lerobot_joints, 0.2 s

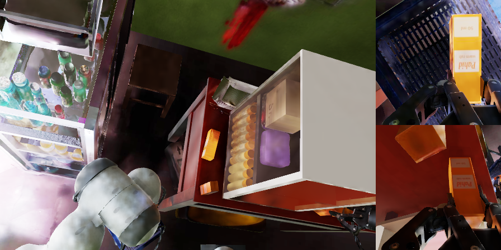R joints 3 -61 -48 -134 -11 88 -83, 206 -549 861, 27 41 -87, -83 56 0, 33. L joints -29 33 -20 -157 -24 178 -26, 174 64 352, -25 -1 -97, -7 100 1, 31. Camera 129 216 1751, 33 -26 -91, 1 -96 27
{"right_j1.pos": 2.6, "right_j2.pos": -60.8, "right_j3.pos": -47.6, "right_j4.pos": -134.0, "right_j5.pos": -11.1, "right_j6.pos": 87.9, "right_j7.pos": -83.3, "right_grip.pos": 37, "left_j1.pos": -28.8, "left_j2.pos": 32.5, "left_j3.pos": -19.6, "left_j4.pos": -156.8, "left_j5.pos": -24.1, "left_j6.pos": 177.7, "left_j7.pos": -25.8, "left_grip.pos": 36}

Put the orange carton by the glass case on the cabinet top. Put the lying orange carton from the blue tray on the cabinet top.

{"right_j1.pos": 3.3, "right_j2.pos": -60.2, "right_j3.pos": -46.6, "right_j4.pos": -131.4, "right_j5.pos": -9.8, "right_j6.pos": 85.8, "right_j7.pos": -82.6, "right_grip.pos": 0, "left_j1.pos": -28.1, "left_j2.pos": 28.2, "left_j3.pos": -20.5, "left_j4.pos": -158.6, "left_j5.pos": -24.6, "left_j6.pos": 175.1, "left_j7.pos": -26.2, "left_grip.pos": 0}
